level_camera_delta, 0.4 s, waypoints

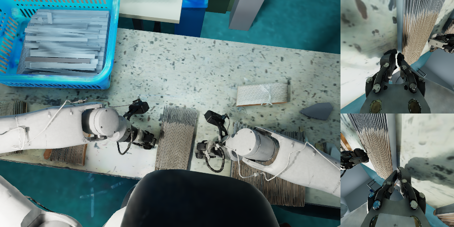R 94 835 100, -57 82 7, 81 57 -14, 0. L -64 835 127, 56 82 -11, 81 -57 -13, 0. Camera 860, 0 96 27, 100 0 0

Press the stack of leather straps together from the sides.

R547419540502502499552 L465419548501499501552
